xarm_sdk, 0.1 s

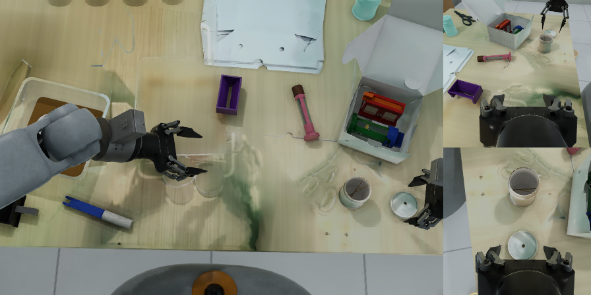R 388 -412 31, 5 25 -97, 98 -17 0, 78. L 450 32 146, 13 -70 -70, -98 -18 0, 72. Camera 91 -19 1251, 32 1 -95, 3 -100 0
right.set_servo_cartesian([387.7, -412.0, 31.0, 179.9, -14.9, 80.0])
right.set_gripper_position(654)
left.set_servo_cartesian([449.9, 32.0, 146.4, -179.7, -45.4, -79.6])
left.set_gripper_position(600)

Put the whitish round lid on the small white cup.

right.set_servo_cartesian([387.9, -409.7, 23.1, 180.0, -14.9, 80.1])
right.set_gripper_position(661)
left.set_servo_cartesian([450.1, 31.9, 146.3, -179.7, -45.4, -79.6])
left.set_gripper_position(601)
